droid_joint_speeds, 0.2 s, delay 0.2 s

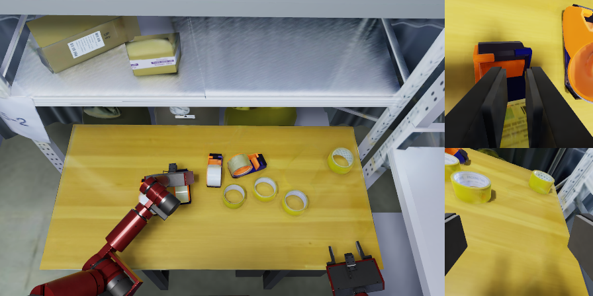R joints 51 -93 79 115 -50 -14 -154, 280 -438 131, 92 -1 -40, 11 -96 27, 78. L joints -115 -113 127 -68 10 69 -45, 567 118 75, 48 -26 -84, -4 -96 28, 13. Camera 12 -7 1307, 48 -3 -88, -1 -100 2

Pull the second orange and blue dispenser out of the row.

[0.68, 0.56, -0.69, 0.05, 0.15, -1.14, 0.40, 0.01, 0.26, -0.17, 0.24, -0.30, 0.31, 0.61, -0.24, 0.84]
